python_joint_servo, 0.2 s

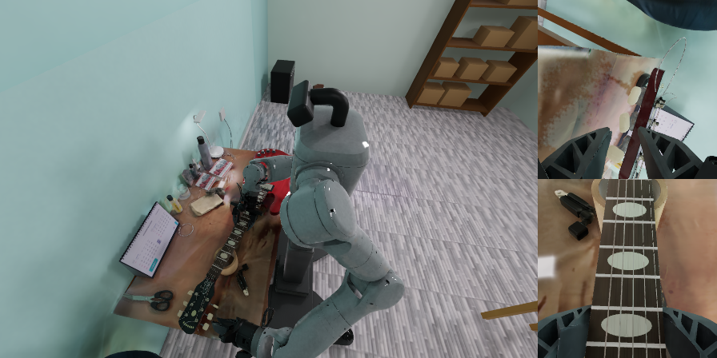R joints -106 -74 67 -117 -39 32 64, 250 17 72, 15 59 -79, 98 -21 2, 50. L joints 132 -84 -126 -94 -128 46 9, 244 374 67, 91 -17 -37, 41 37 83, 22. Camera 57 436 902, 11 -65 -75, -98 -17 0
right.servo_j([-1.857, -1.298, 1.165, -2.044, -0.672, 0.560, 1.119])
right.gripper.move(0.050)
left.servo_j([2.301, -1.474, -2.197, -1.634, -2.235, 0.801, 0.161])
left.gripper.move(0.022)

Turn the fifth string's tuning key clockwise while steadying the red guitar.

right.gripper.move(0.009)
left.servo_j([2.294, -1.473, -2.185, -1.635, -2.258, 0.785, 0.185])
